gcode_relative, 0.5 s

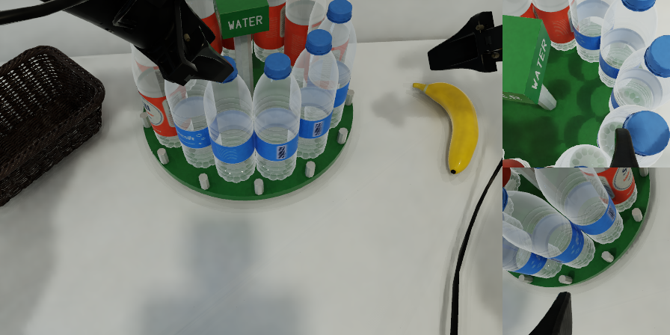R 349 -225 251, 43 52 -73, 43 -83 -34, 100. L 333 62 280, 25 -57 -78, -93 -38 -2, 47. Camera -8 10 587, 54 3 -84, -1 -100 -4

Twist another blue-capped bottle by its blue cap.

T1 G91 G1 X0.0 Y0.0 Z0.0 A0.0 B0.0 C0.0 S99.8
T2 G91 G1 X3.6 Y-2.0 Z-19.0 A0.8 B0.6 C-7.5 S18.5
